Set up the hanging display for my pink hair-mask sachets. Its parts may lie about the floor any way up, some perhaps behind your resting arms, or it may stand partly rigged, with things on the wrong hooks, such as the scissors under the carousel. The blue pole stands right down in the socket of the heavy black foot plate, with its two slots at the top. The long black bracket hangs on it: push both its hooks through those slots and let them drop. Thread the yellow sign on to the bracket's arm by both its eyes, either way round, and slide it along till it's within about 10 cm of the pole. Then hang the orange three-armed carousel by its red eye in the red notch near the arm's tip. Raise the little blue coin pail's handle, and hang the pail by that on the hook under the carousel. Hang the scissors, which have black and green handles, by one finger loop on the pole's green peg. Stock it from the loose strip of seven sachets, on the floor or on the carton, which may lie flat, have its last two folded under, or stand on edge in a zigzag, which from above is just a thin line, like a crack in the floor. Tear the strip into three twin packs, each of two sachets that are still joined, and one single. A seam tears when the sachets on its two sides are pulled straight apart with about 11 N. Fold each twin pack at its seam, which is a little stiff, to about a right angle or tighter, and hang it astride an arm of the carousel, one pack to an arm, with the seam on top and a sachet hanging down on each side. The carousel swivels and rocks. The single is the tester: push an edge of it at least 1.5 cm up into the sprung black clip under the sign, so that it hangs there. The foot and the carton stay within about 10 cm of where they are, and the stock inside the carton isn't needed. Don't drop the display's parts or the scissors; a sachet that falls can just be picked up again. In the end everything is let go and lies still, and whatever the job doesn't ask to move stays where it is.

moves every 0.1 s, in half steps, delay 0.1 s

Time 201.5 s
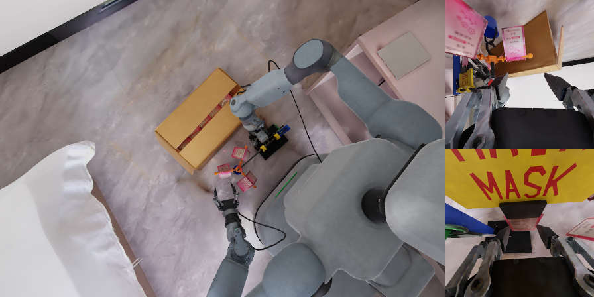C583 R553793292548574454427505432058e578670347 L500760242473550582404490475073e485650135

hold
hold
hold
hold
hold
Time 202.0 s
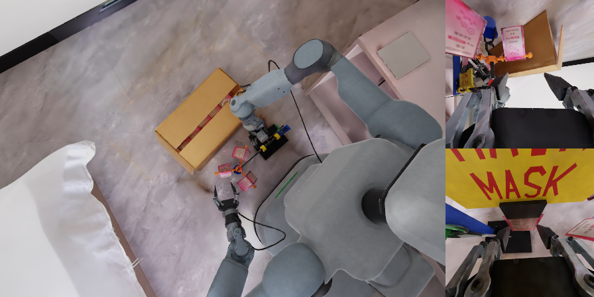C583 R553793292548574454427505432058e578670347 L500760242473550582404490475073e485650135

hold
hold
hold
hold
hold
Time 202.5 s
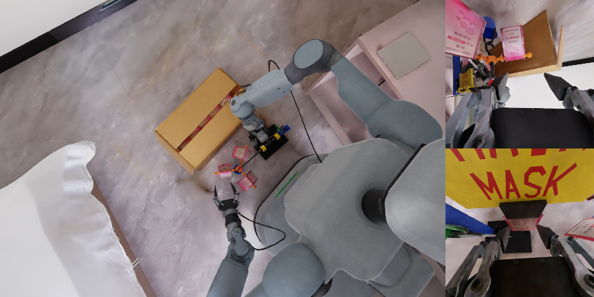C583 R553793292548574454427505432058e578670347 L500760242473550582404490475073e485650135

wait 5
R499496502
R498490504
R497482503
R495478502
R496474500498500499490e514498508
R496472500e514498508
R495476496
